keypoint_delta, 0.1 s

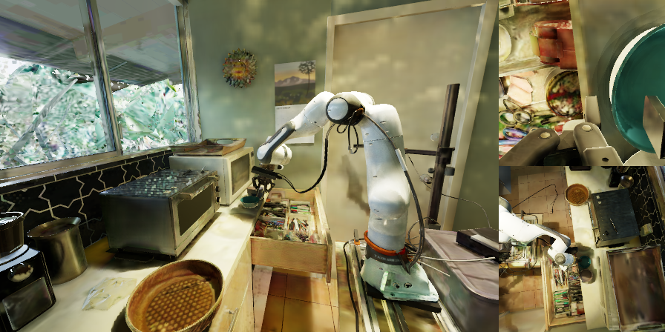R 49 414 1098, -25 97 7, -90 -26 35, 34. Camera 495, -1 21 98, 100 4 0

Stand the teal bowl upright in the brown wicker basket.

R491532506502501503494497506
